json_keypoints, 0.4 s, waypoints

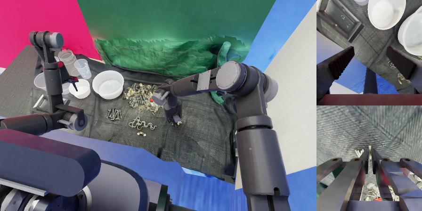R 469 -154 45, 0 -13 -99, -58 81 -10, 7. L 456 426 163, -6 1 -100, 67 -74 -5, 73. Camera 27 -162 965, 50 11 -86, 23 -97 0
{"right": {"points": [469.5, -138.7, 163.9, 476.9, -165.0, 46.3, 461.4, -143.2, 43.5]}, "left": {"points": [463.2, 424.5, 282.4, 487.0, 391.7, 160.1, 424.2, 460.7, 165.1]}}

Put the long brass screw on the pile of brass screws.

{"right": {"points": [460.8, -146.1, 141.9, 466.6, -170.9, 24.2, 455.0, -154.8, 22.0]}, "left": {"points": [463.4, 423.6, 282.4, 487.1, 390.9, 160.1, 424.3, 459.9, 165.1]}}
